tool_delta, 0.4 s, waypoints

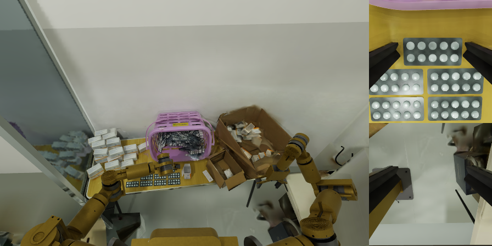R 454 1101 449, 0 100 -2, 100 0 0, 91. L -124 1234 632, -1 95 30, 100 0 5, 89. Camera 1234, -1 76 65, 100 1 0

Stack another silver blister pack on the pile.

L500501499500500501492
